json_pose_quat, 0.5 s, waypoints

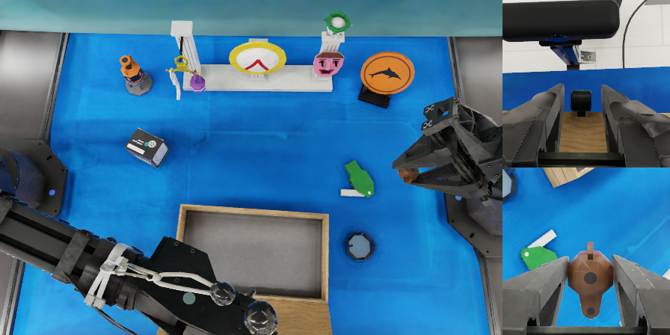R 5 -222 205, -9 60 -79, 50 72 49, 30. L -304 12 187, -57 3 -82, 4 100 1, 26. Camera -137 -2 687, 28 1 -96, 2 -100 -1
{"right": {"position": [0.005, -0.222, 0.205], "rotation": [0.124, -0.231, -0.918, -0.296], "gripper": 0.030}, "left": {"position": [-0.304, 0.012, 0.187], "rotation": [0.300, -0.018, -0.954, -0.011], "gripper": 0.026}}

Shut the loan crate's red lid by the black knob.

{"right": {"gripper": 0.000}, "left": {"position": [-0.304, 0.011, 0.187], "rotation": [0.300, -0.018, -0.954, -0.009], "gripper": 0.001}}
